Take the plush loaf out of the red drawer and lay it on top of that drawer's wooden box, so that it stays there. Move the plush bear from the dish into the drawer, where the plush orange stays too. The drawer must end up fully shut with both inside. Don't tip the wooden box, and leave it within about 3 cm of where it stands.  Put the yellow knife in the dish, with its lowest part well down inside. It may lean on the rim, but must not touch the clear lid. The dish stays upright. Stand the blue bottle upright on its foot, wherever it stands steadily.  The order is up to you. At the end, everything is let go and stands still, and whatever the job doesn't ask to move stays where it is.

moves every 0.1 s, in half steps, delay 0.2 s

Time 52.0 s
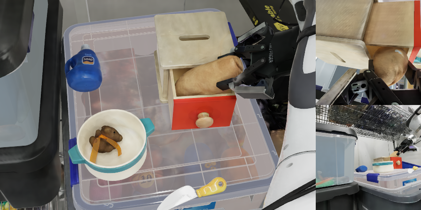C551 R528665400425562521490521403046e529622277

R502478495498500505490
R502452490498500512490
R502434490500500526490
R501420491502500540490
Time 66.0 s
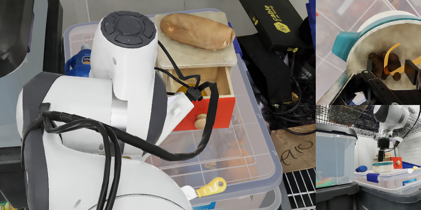C551 R477690380483597518439504421051e501598252

R494512511505496502500
R494510511505496502500
R494510511505496502500
R495510509
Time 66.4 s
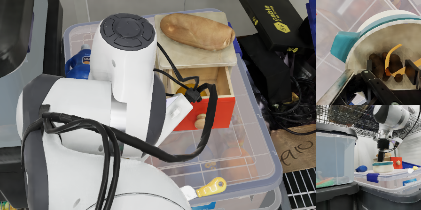C551 R476690380483597519439505421051e501598252

R496508506
R499506503
R500506500
R500506500
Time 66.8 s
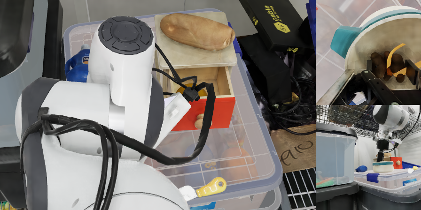C551 R476691381483596520441506420051e501598253

R500506500
R500506500
R499506498
R499506498
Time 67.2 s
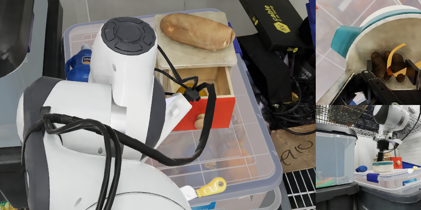C551 R476691381481596521441506420051e501598253

R499506498
R499506498
R499506498
R499506498497500499460
R499506498497500499460
R498506496497500499460
R498504496497500499460
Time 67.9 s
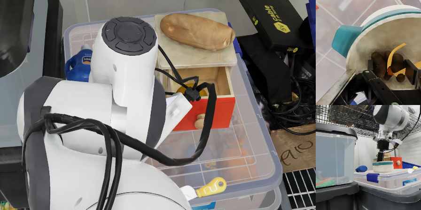C551 R476691382481596521441506420046e501598253

R498500496497500499460
R498500496497500499460
hold
hold
